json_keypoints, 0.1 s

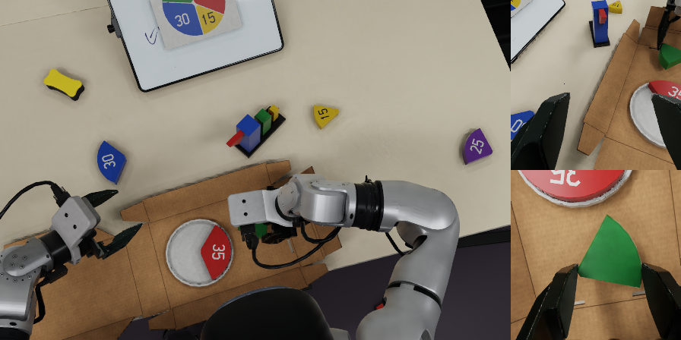R 242 -55 42, 3 38 -92, 99 -14 -2, 49. L 298 151 145, 37 -82 -43, -92 -39 -4, 61. Camera 63 10 929, 29 -8 -95, -27 -96 0
{"right": {"points": [237.6, -100.9, 152.8, 207.2, -50.0, 42.9, 275.9, -59.6, 41.3]}, "left": {"points": [253.5, 249.5, 196.6, 260.7, 135.0, 143.1, 334.9, 166.6, 146.3]}}

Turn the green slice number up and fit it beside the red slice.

{"right": {"points": [244.7, -120.8, 169.8, 216.2, -41.0, 80.0, 273.6, -48.4, 74.1]}, "left": {"points": [246.6, 219.9, 214.8, 234.2, 98.1, 182.1, 312.5, 113.3, 196.6]}}
